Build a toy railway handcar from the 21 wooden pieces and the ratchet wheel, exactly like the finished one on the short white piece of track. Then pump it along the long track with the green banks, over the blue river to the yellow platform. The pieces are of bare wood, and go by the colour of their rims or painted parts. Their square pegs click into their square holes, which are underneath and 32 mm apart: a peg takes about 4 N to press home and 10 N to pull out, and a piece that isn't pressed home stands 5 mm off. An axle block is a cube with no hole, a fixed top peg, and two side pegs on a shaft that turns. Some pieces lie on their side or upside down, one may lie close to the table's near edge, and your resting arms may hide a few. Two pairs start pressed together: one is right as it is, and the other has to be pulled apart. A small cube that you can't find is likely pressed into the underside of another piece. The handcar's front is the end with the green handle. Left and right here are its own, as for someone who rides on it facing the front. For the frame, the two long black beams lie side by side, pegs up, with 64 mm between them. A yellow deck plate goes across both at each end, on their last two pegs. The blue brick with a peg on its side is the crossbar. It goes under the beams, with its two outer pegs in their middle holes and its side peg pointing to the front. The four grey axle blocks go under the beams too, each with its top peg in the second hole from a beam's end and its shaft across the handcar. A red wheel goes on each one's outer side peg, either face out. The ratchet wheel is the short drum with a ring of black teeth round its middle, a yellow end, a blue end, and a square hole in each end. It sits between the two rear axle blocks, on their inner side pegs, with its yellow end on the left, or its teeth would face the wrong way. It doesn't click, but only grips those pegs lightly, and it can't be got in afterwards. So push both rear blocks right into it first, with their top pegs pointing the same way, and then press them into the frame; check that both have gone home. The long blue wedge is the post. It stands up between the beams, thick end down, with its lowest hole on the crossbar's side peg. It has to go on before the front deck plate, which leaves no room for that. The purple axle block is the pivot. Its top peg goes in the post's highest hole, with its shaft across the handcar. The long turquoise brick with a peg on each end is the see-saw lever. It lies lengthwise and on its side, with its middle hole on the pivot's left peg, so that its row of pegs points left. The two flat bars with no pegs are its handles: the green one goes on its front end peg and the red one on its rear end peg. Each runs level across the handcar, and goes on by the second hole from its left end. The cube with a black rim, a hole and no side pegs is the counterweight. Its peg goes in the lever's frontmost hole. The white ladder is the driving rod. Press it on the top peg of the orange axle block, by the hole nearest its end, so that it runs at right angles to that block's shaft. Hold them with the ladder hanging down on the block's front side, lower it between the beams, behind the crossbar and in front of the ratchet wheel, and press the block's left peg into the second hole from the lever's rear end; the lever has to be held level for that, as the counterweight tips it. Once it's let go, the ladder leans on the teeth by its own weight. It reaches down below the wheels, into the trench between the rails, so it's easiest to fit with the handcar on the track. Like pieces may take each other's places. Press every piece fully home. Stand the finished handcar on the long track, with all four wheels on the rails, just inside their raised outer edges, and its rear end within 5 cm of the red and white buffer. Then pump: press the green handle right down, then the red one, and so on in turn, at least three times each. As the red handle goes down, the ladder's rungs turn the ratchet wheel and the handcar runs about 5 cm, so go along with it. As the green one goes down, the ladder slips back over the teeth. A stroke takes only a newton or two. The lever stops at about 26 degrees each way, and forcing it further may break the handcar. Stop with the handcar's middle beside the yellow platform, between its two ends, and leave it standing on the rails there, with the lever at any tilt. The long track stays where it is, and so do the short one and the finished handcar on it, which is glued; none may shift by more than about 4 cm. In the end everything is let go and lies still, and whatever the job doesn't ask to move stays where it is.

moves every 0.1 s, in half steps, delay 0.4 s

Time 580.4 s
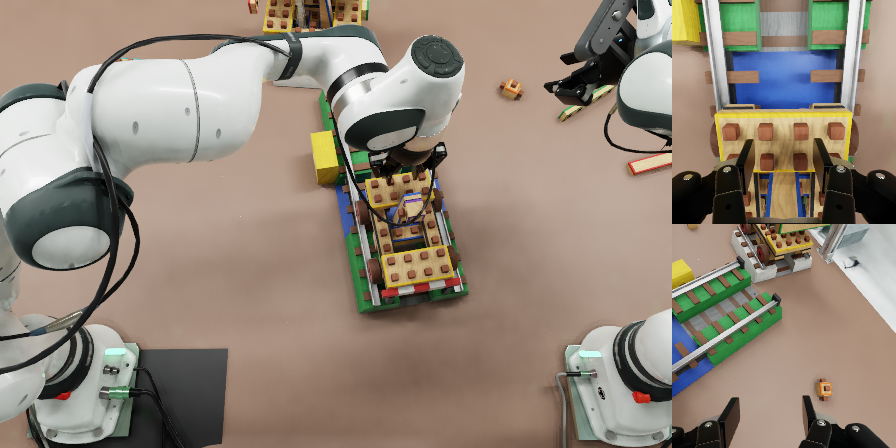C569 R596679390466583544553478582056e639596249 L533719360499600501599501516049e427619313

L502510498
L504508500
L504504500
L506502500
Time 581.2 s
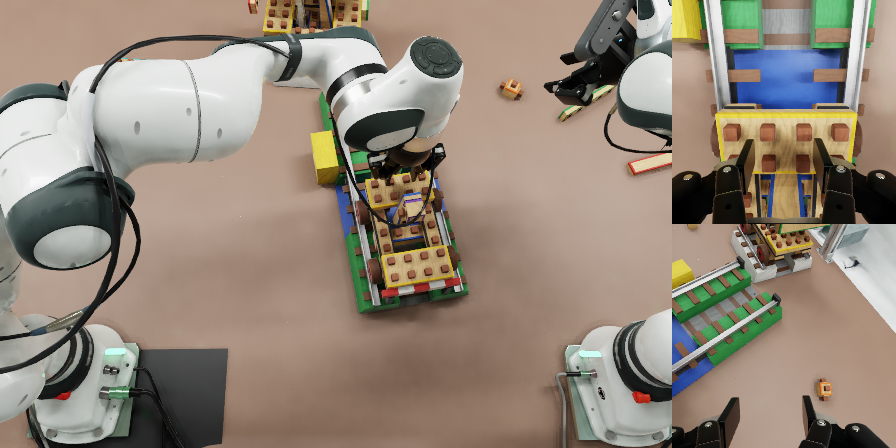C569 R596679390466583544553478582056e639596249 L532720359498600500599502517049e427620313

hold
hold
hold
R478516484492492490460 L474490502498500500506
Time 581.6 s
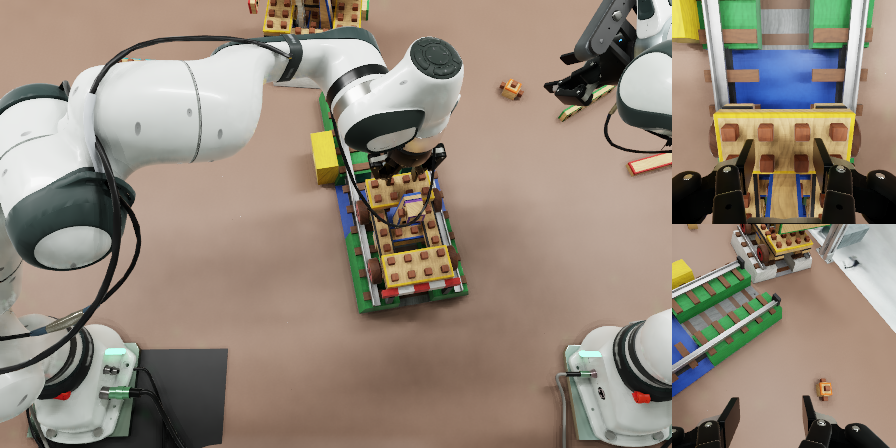C569 R596679390466583544553478582056e639596249 L533720359499600500599501517049e427620313

R456530470486484482460 L446480504498500500506
R454530470486484480460 L438478504498500500505
R454530476484484480463 L412478506
R456530480484486480480 L394480504
R454532482482484478487 L380484502498502500500
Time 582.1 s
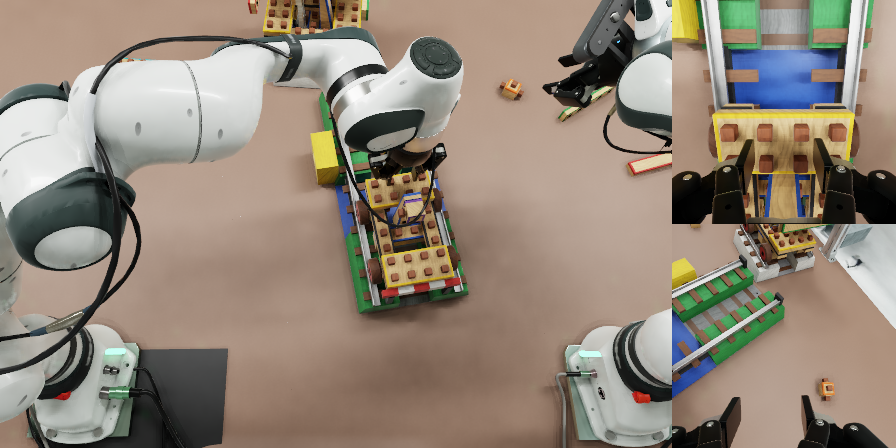C569 R595681388466584542551479584045e639596249 L532720360499600500599501517052e427619313

R464528494484488482500 L396488498
R458532498482488484500 L392490496
R454536498480486484500 L390490494
R448542496478484482500 L382492494498504500500
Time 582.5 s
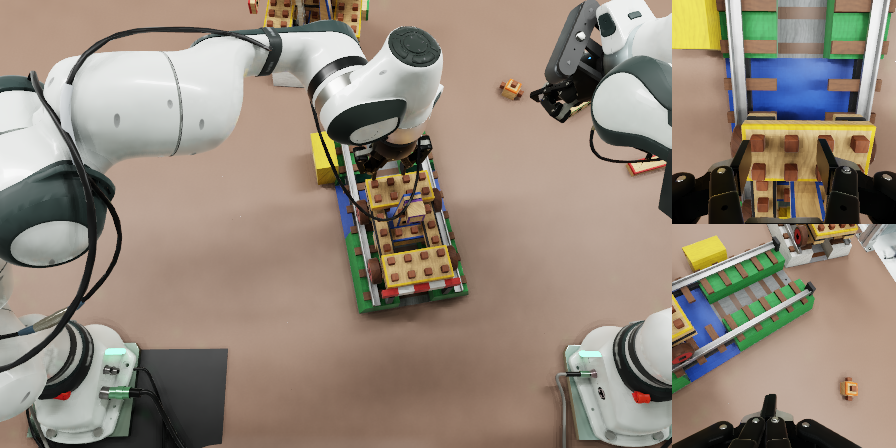C569 R588685381470590533540481590000e636596248 L525719362499600499598501518055e422615313

R456534504482488484500 L400492492
R452536502482488484500 L396490494
R450536500482486484500 L394492496500502500500
R444540494478482484500 L386492496
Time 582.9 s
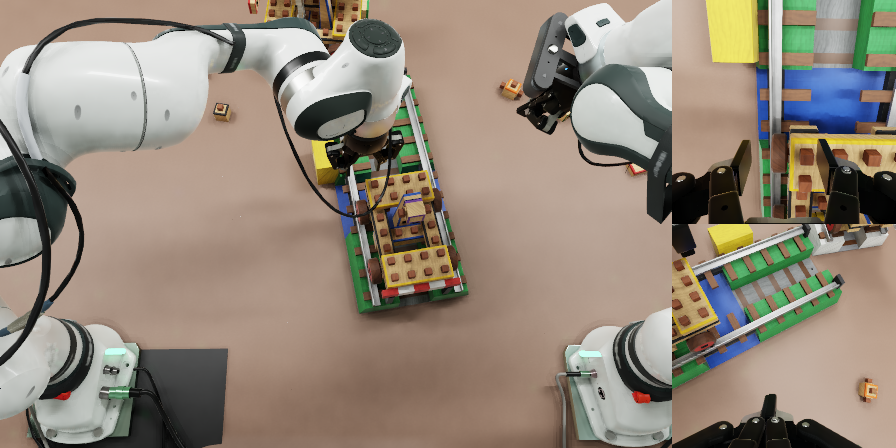C569 R582688376475594524531485594000e635595250 L512719364499600498598501519055e415609310

R452534500482486486500 L402492494498502500500
R448536500482486486500 L398492494
R446538498480484486500 L396492494498502498500
R440542490478482486500 L388494494
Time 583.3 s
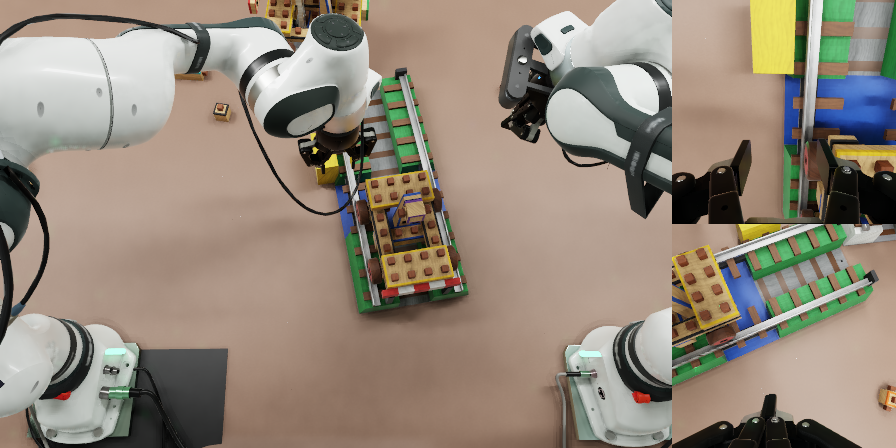C569 R577693372480597514522491597000e633594256 L500718365500600496598501519055e408604307

R446534498482486488500 L404494492
R444536498480486488500 L400492492498502500500
R440538494478484488500 L398492490
R434542488476482488500 L388492492498502498500
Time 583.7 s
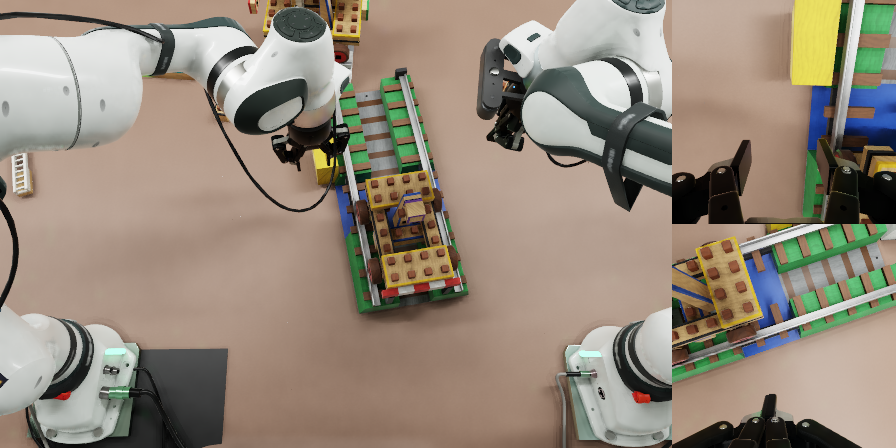C569 R571697367485599504513498599000e631593262 L488718367500600495598501520055e402600304

R442538496482486490500 L406492492
R440540494480484490500 L402492492498500498500
R438542492478484490500 L398492492
R432546486476482490500 L390494492498502498500
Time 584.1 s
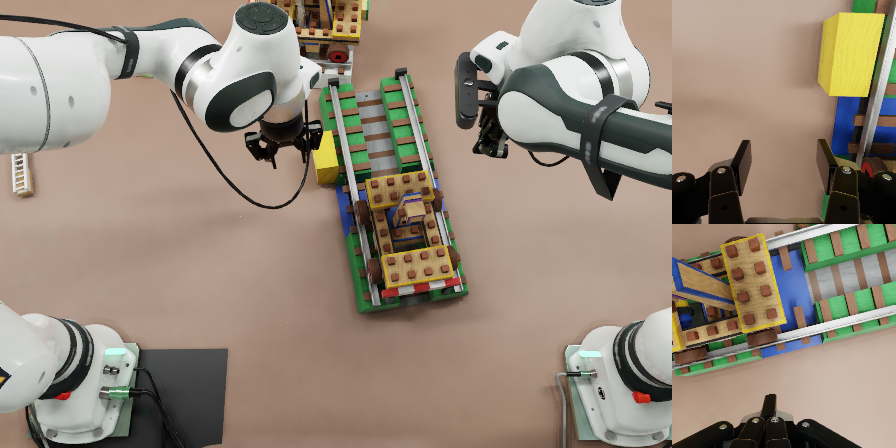C569 R565701363491599494505507600000e629592270 L477718368501600493598501520055e397597301

R440540494482486492500 L408494490
R438544494480484492500 L404494490498502500500
R438548490478484490500 L402494490498502500500
R432552486476480490500 L392494490496502498500
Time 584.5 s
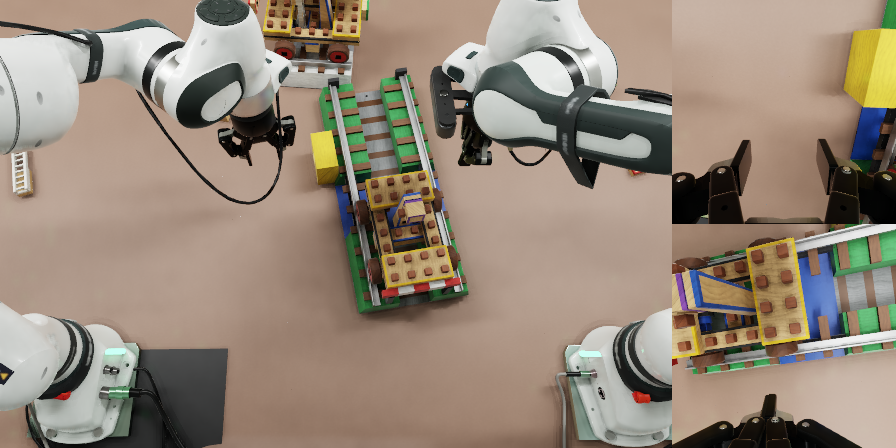C569 R559704359496599484497516599000e628592280 L465718370502600491598500521055e392595297

R440546494480486492500 L410494486
R450554502486490494500 L404494486
R464560510492496494500 L402492484496502500500
R474564512496496494500 L394492484
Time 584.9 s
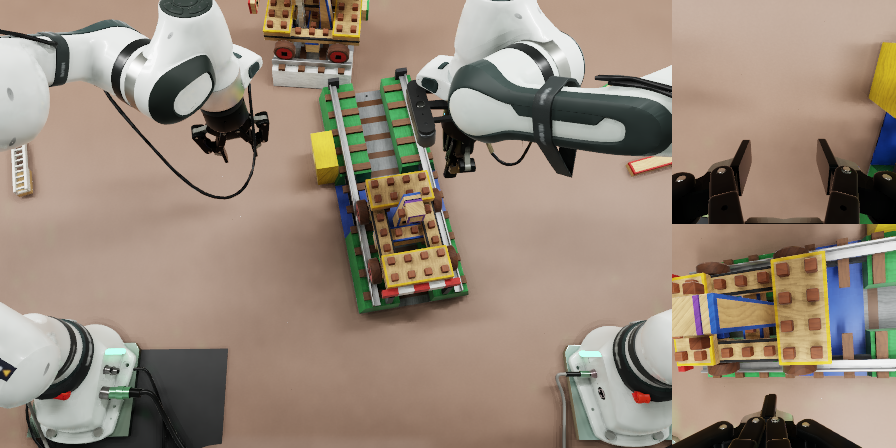C569 R553708355500597474489526596000e626593290 L453718371502599489598500522055e388594294

R478556512498498494500 L410492482496500500500
R476544514 L408492480
R476534516 L406492480494502500500
R476528518 L396494480494502500500
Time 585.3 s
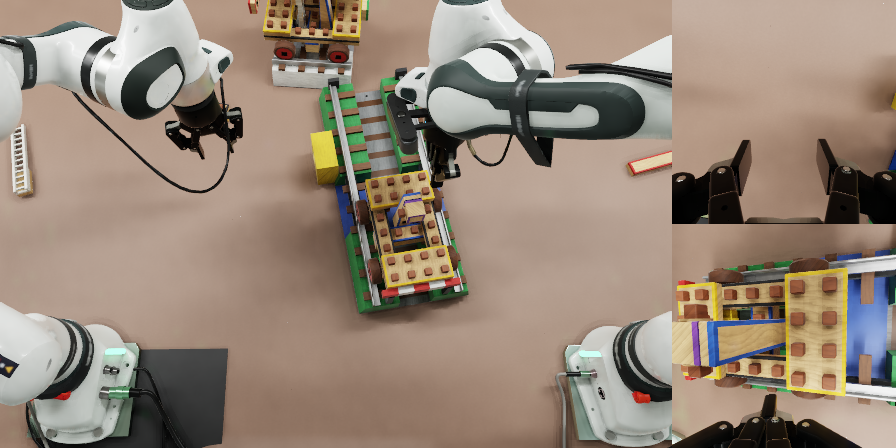C569 R549713352503594467484534593000e623596299 L441718373503599488597499522055e385593292

R478526518 L412492480494502500500
R478526518 L410494482
R478526518 L406492480494502500500
R480526514 L398494482494502500500
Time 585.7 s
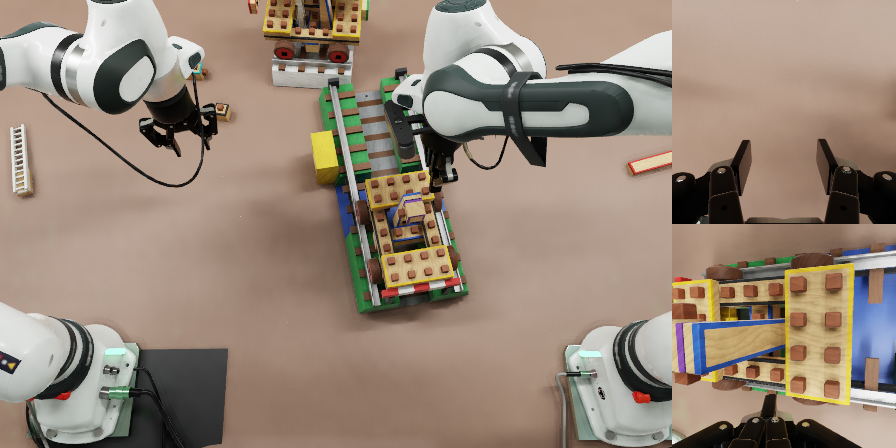C569 R548716351504593465483536592000e623597302 L429718375504599487597499524055e382592289

R486522508 L414492480
R494516506 L410492480
R500508504 L406492480496504502500
R504500504 L396494480494504502500
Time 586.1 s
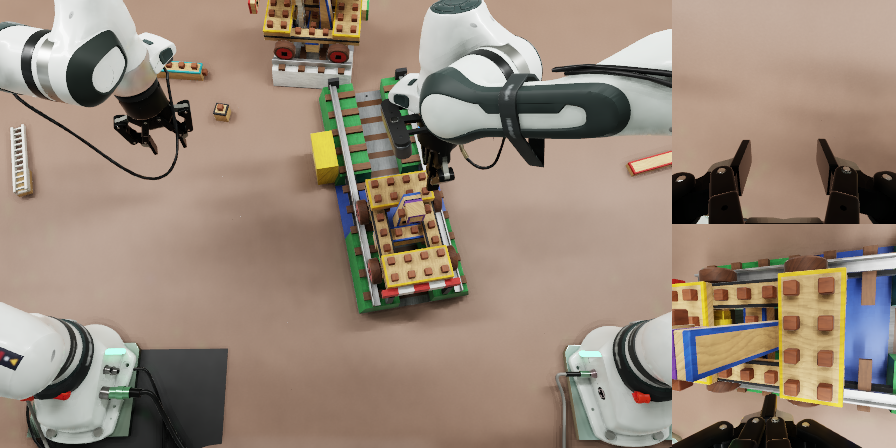C569 R547717353505594467483534593000e622597303 L417718376505599484597499525055e379592288

R504494500 L410494480494504502500
R504492498 L406494482496504504500
R504492496 L404492484496504504500
R506494496 L396492484494504504500
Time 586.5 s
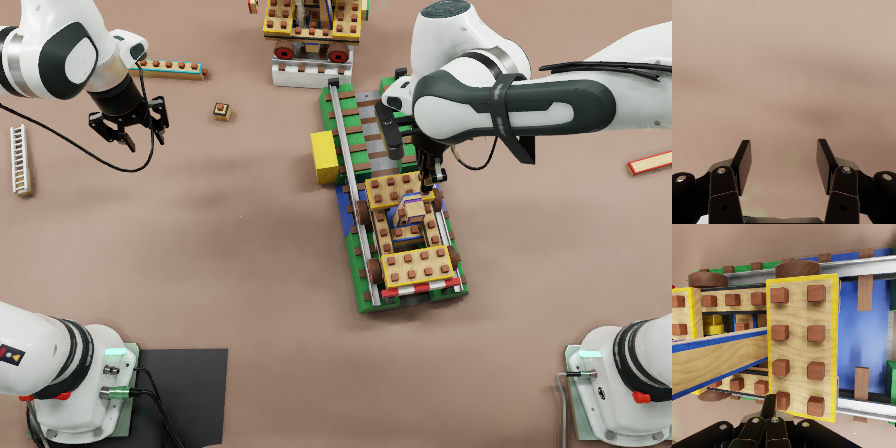C569 R545720354506594466484535592000e621599307 L406718377507598482596498526055e377592288

R506494496 L414492484494504504500
R506494496 L410492486494504504500
R506494496 L408492490494506504500
R506494496 L398494492492506504500
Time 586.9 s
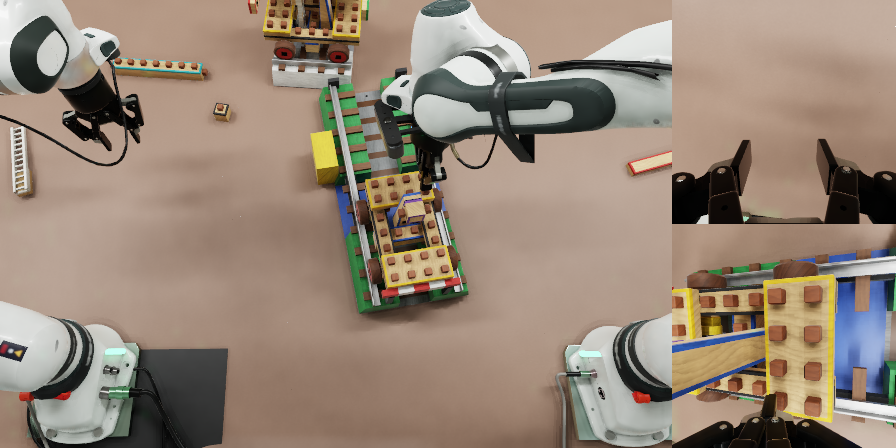C569 R545720354505594466484535592000e621599307 L393719378508598481596497528055e376592288

R506496496 L416496492492506504500
R506498494 L412504496492504504500
R506500494 L410514498492504504500
R506502494 L398522500490506504500
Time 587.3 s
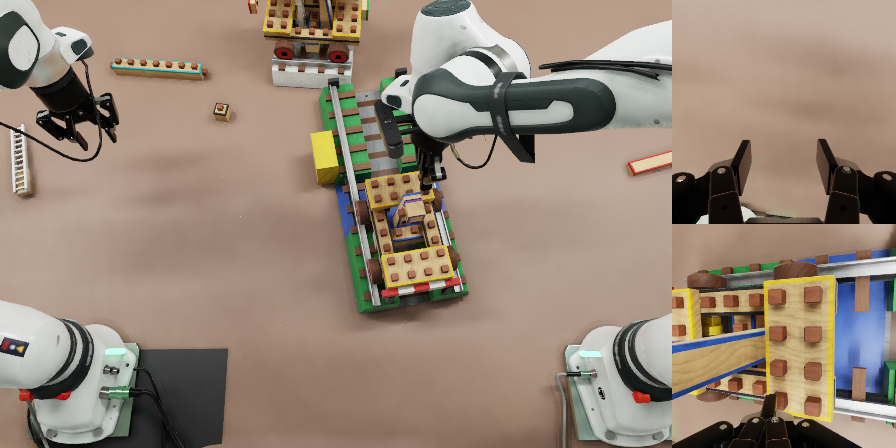C569 R545720354505594466484534593000e621599307 L382718378509597480596497529055e374592288

R504502494 L414520498490506504500
R502502496 L414526498490506504500
L412532498490506506500
L404538498490506504500
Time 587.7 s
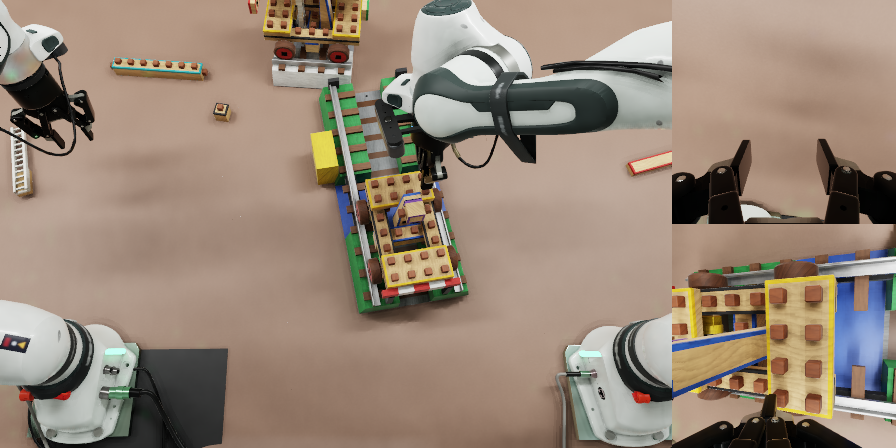C569 R545719354506594466484534593000e621599306 L370718379510597479595496529055e372592289

L420532498490506504500
L418540500492506504500
L418546502492506504500
L412554504494506504500
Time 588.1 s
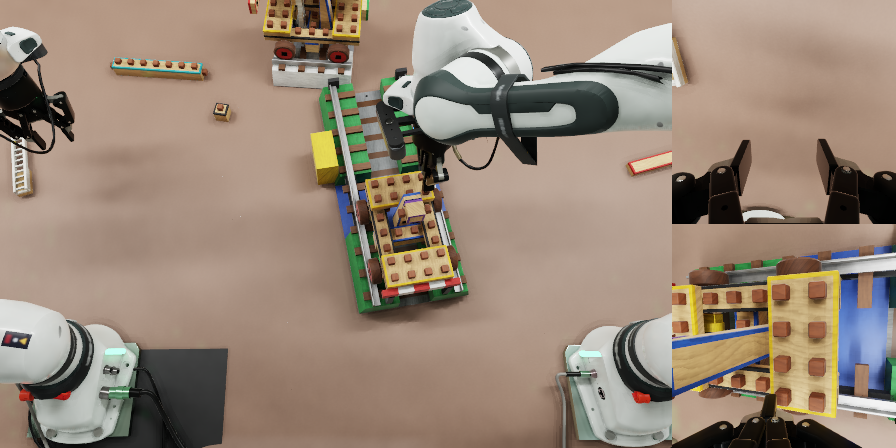C569 R546719354506594466484534593000e621599306 L359721380511597478595496530055e371593294

L428546502494506504500
L426548502494504502500
L426550504494504502500
L418554506494504500500
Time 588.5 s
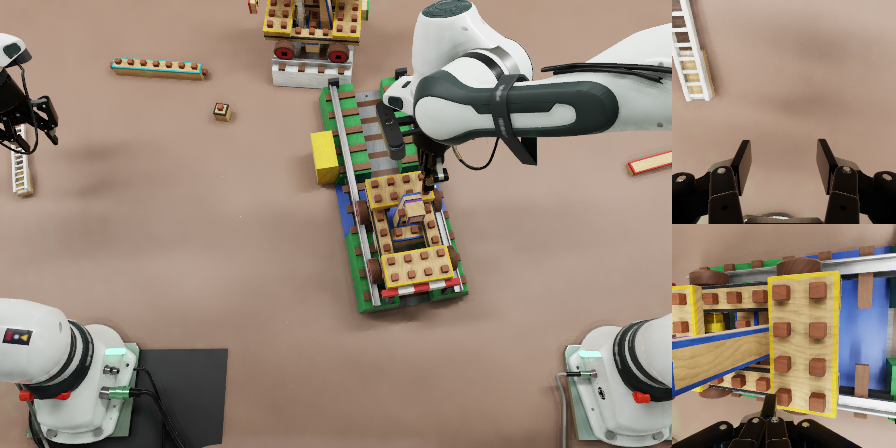C569 R546719354506594466484534593000e621599306 L348726381510596475595497530055e370595301

L434546504
L432550504
L434550506
L436548506
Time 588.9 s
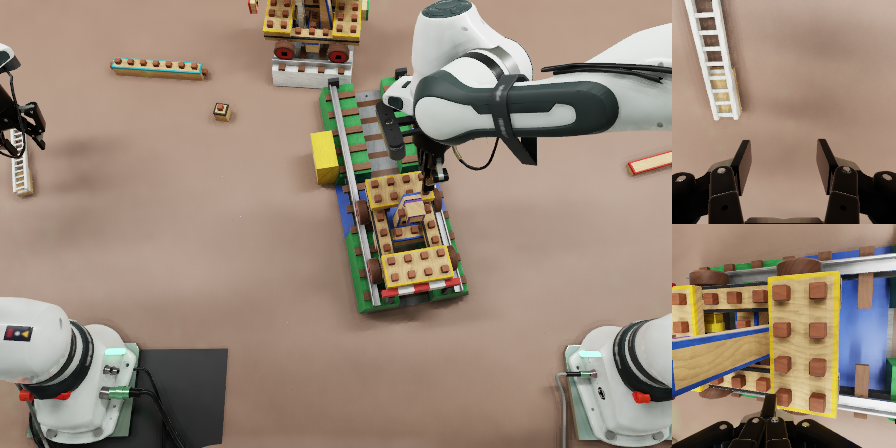C569 R546719354506594466484534593000e621599306 L337732382509596474596499530055e369598309

L440544504
L456534502
L472534498
L484534494
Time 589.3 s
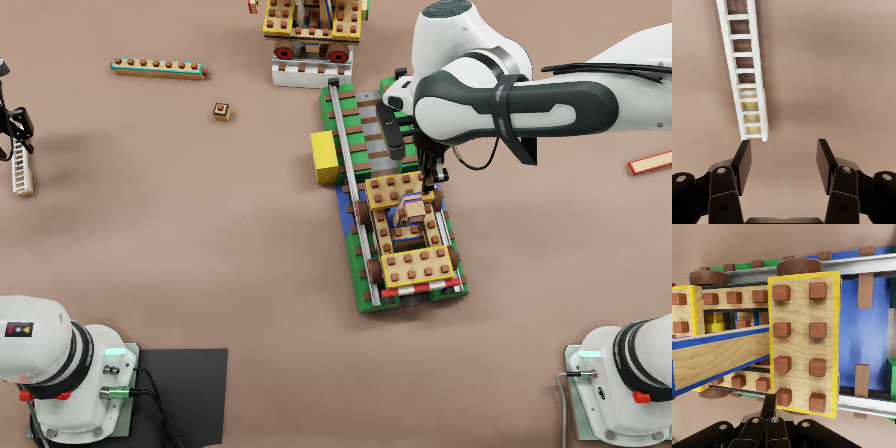C569 R546719354506594466484534593000e621599306 L327739383508596473596500529055e367601316

L492534492
L494532490
L494530490
L494528488
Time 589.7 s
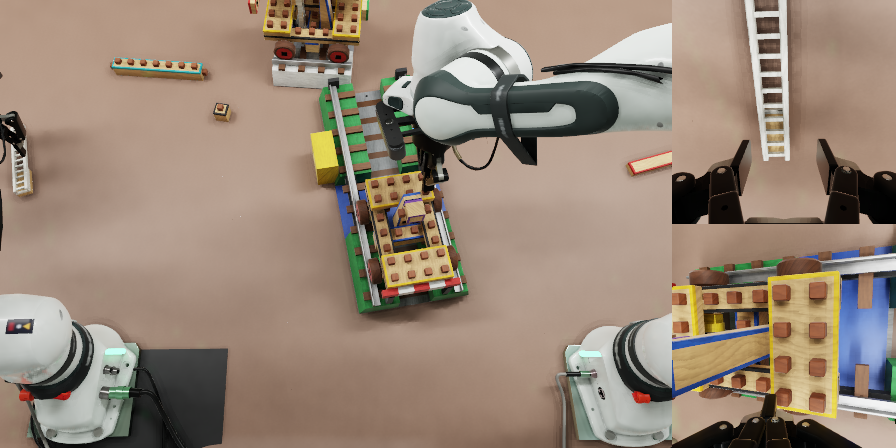C569 R546719354506594466484534593000e621599306 L321743384508596473596501529055e365605321

L494528488
L496528488
L498524488
L500518490
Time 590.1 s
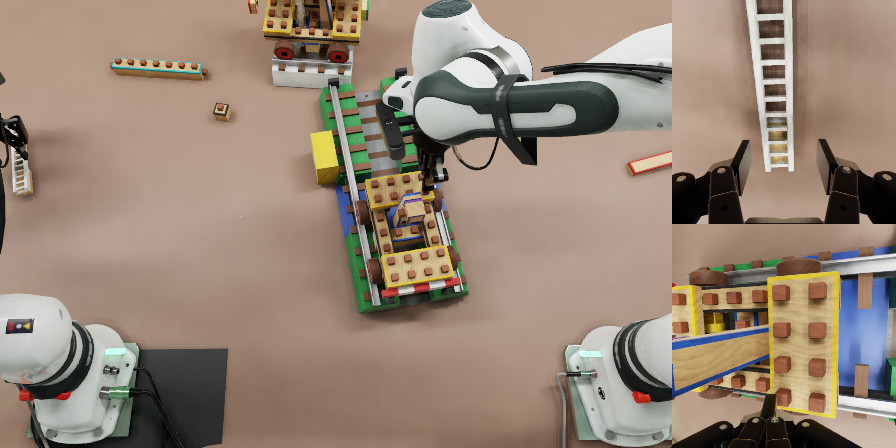C569 R546719354506594466484534593000e621599306 L320747383508596472596501529055e365606323

L500512490
L502510492
L502508492
L502508492
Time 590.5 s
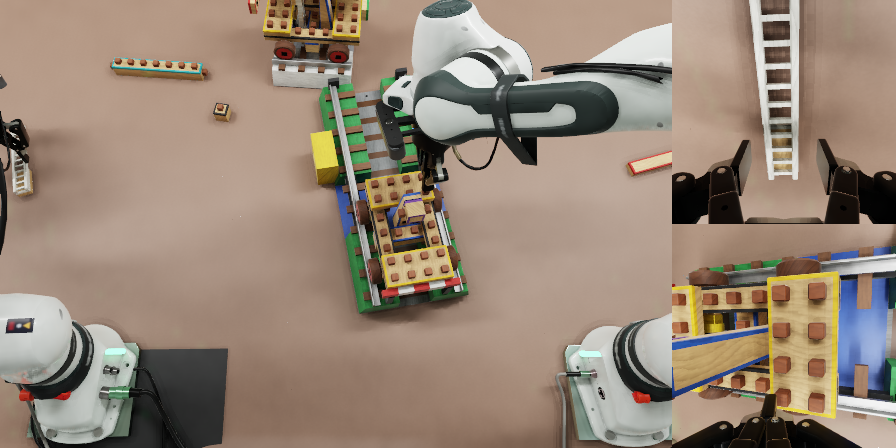C569 R546719354506594466484534593000e621599306 L319750383508596472596501529055e364607325

L502508492
L502506494
L504504496
L504502498
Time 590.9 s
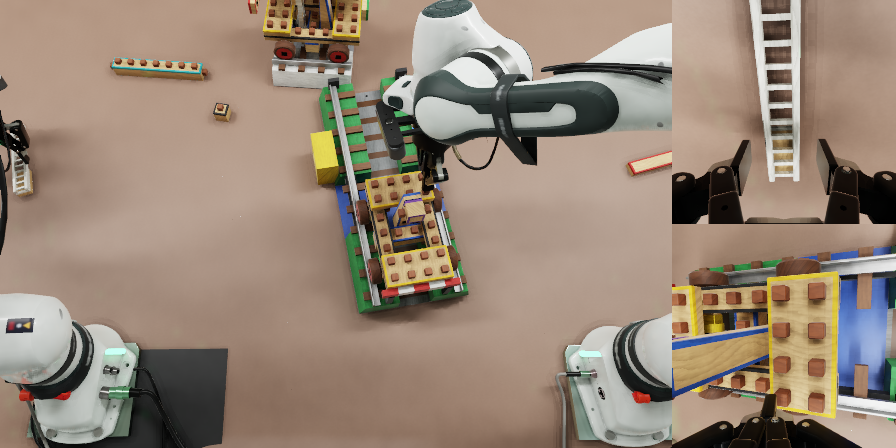C569 R546719354506594466484534593000e621599306 L319750383508596472596501529055e364608325

hold
hold
hold
hold
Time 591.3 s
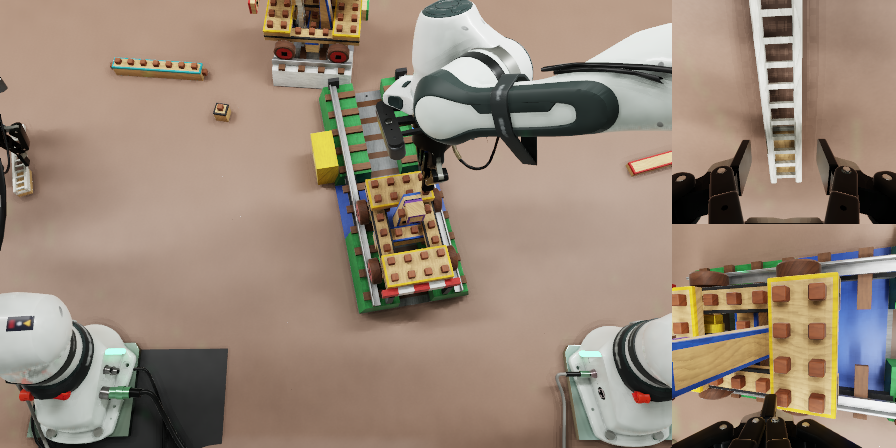C569 R546719354506594466484534593000e621599306 L319751382509596472596500528055e363608325

R500502504
R500504506
R500508506
R498514506
R498518504
R498522502
R502530500
R504538496
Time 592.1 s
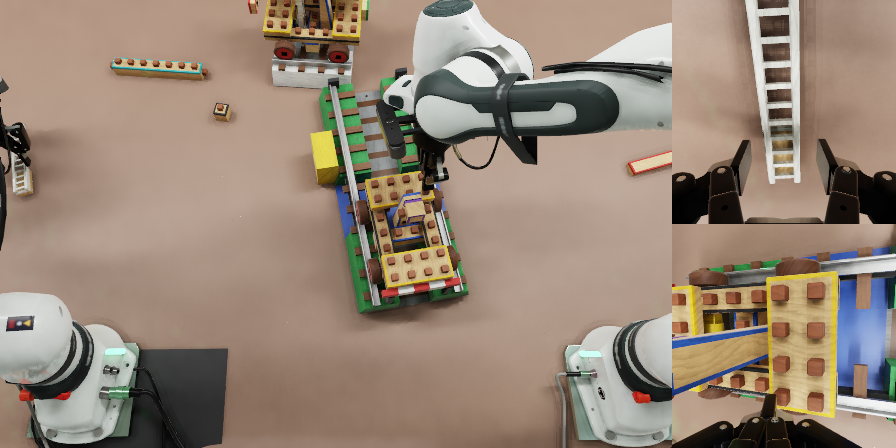C569 R546719354505594466484534593000e621599306 L319751382509595472596499528055e363608325

R508542492496500496500
R510544490494500496500
R508540492494500496500
R508540492494500496500
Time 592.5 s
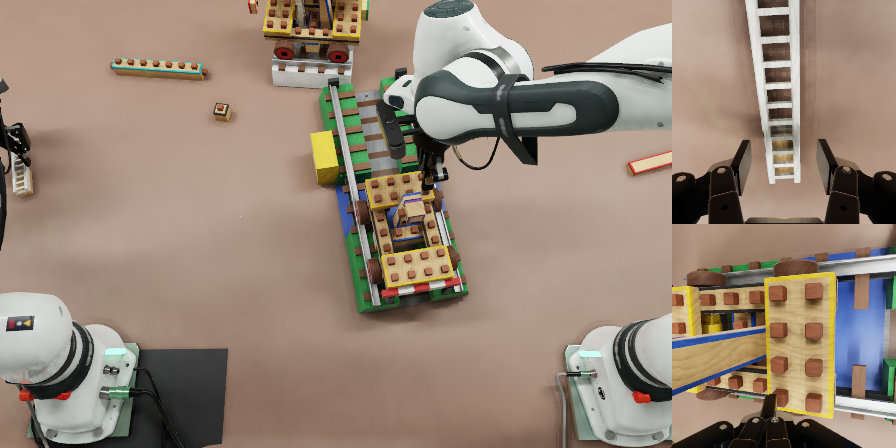C569 R546720354505594467484534593000e621599306 L319751382509595472596499528055e363608325

R508540492494500496500
R508540492494500496500
R508540492494500496500
R508540492494500496500
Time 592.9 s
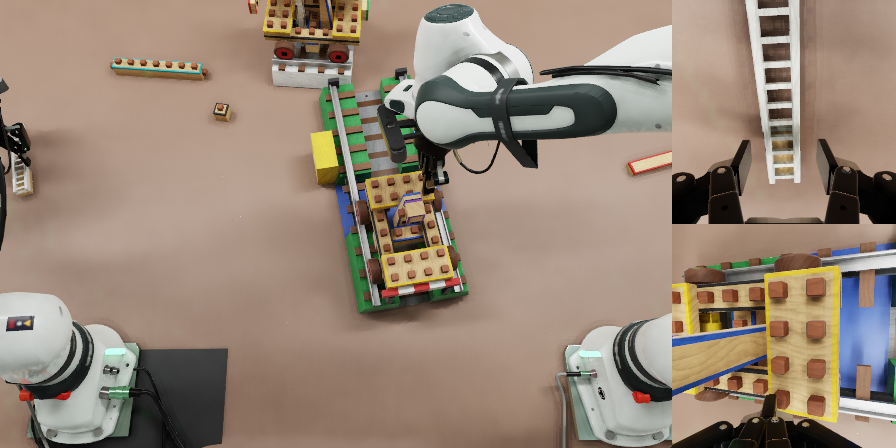C569 R546722353505594466484534593000e621599306 L319751382509596472596499528055e363608325

R508540494494500496500
R508540494494500496500
R504532498
R500524502498500498500
R498518504
R494512508500500500500
R494512508
R494512508
R496512506
R496512506
R496512506
R496512506
R496512506
R496512506
R496512502
R498512500
R498510498
R498510498
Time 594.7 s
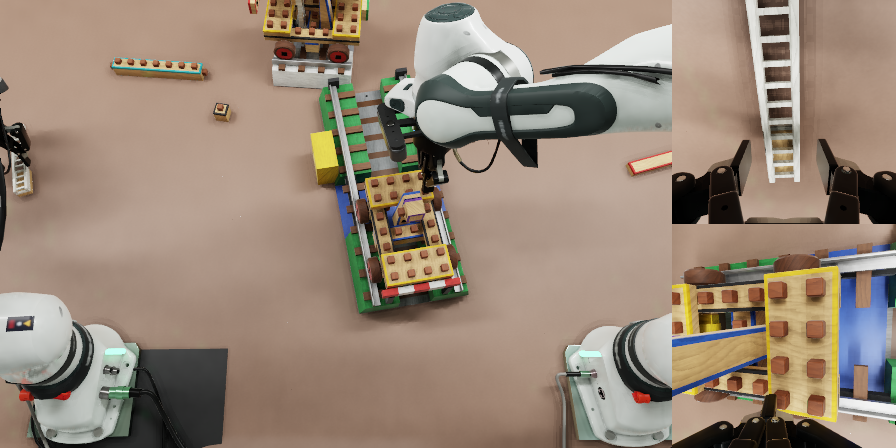C569 R546722354505594467484534593000e621599307 L319751382509596472596499528055e364608325

R498510496
R498510498
R498510498
R498510496
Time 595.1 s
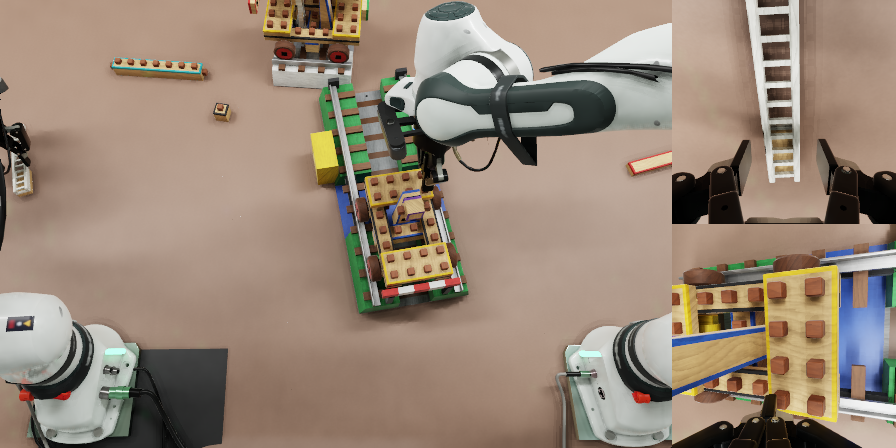C569 R546722355504594466485534593000e621599307 L319751382509596472596499528055e364608325

R498510496
R498510496
R498510498
R498502498
R500494500500500500500
R500488500
R500482500
R488482504506500500500
R476486506514498502500
R468488506520498502500
R468490504522498500500
R476490500522500496500
R490490496516502494500
R496492496514502494500
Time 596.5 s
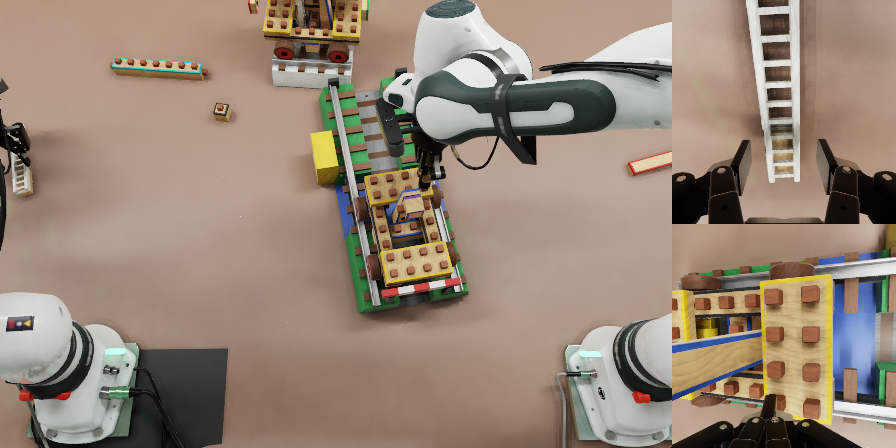C569 R543721357502595469484531594000e621599307 L319751382509596472596499528055e364608325

R498492498514502494500
R496492500516502496500
R496492498516502496500
R498490496514502494500
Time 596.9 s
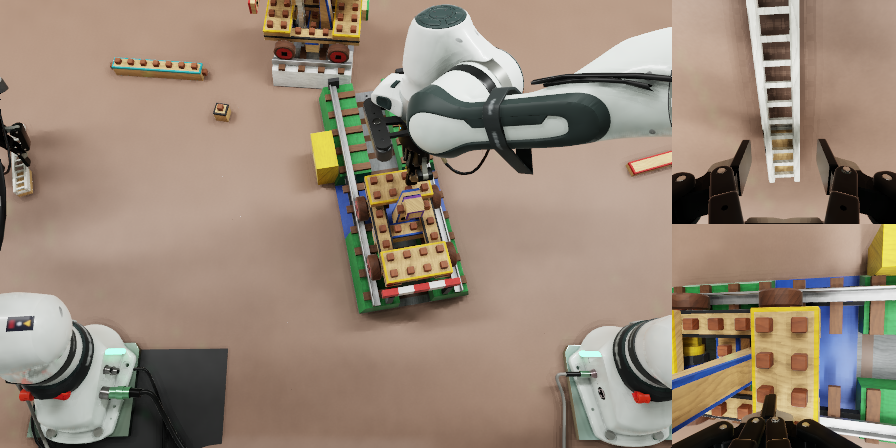C569 R538721358500597476482523596000e620599306 L319751382509596472596499528055e364608325

R500490494514502494500
R504488494512502494500
R506490492510504494500
R510490492508504494500
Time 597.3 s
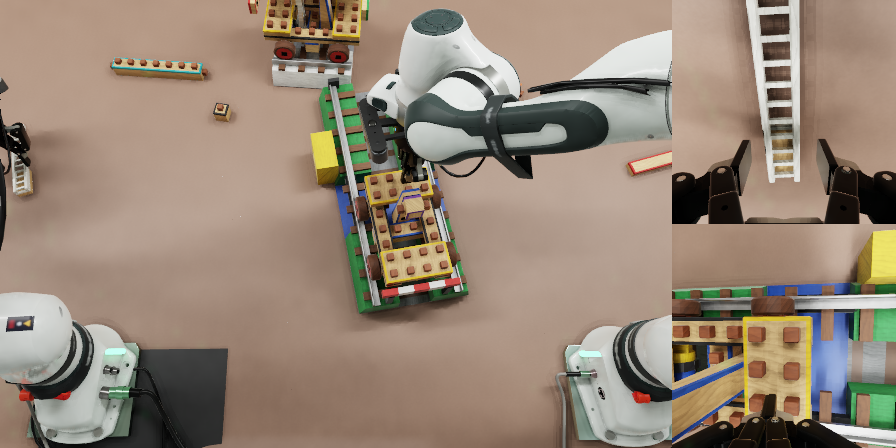C569 R536721359499598481481519596000e619599306 L319751382509596472596499528055e364608325

R512488492508504494500
R514488494506502494500
R514488492506502494500
R514488492506502494500
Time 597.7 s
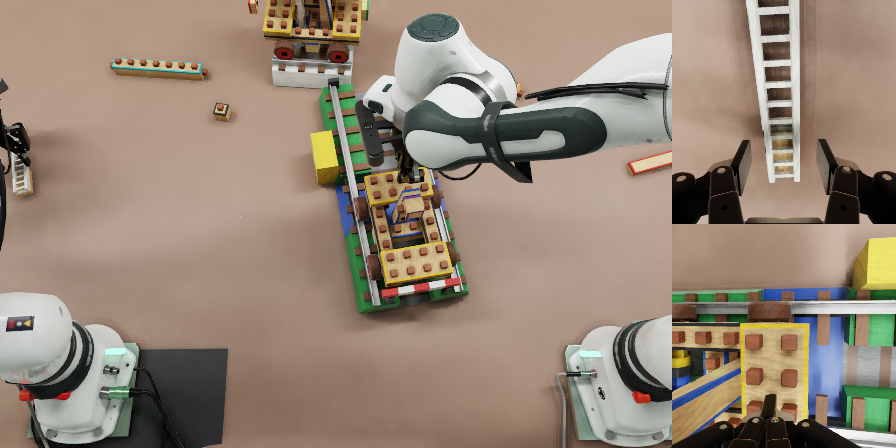C569 R534722359499599484481516597000e619599306 L319751382509596472596499528055e364608325

R512488492504502496500
R512486494
R512488496
R508492498
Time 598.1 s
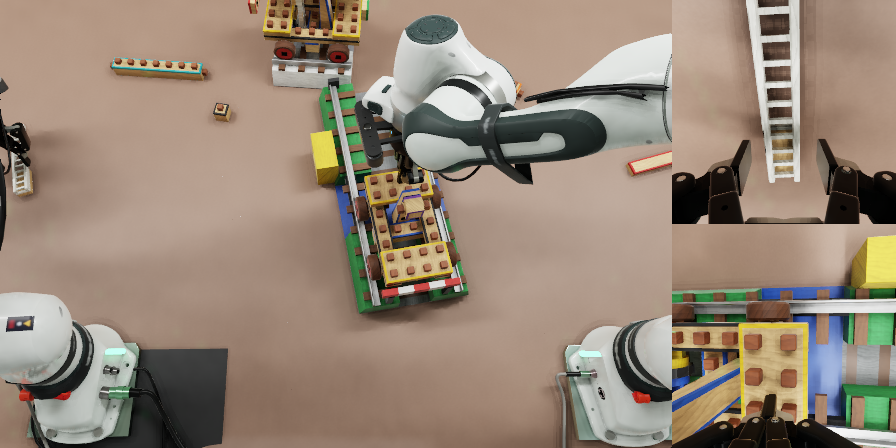C569 R534722359500599485482515597000e619599305 L319751382509596472596499528055e364608325

R506496498
hold
hold
hold
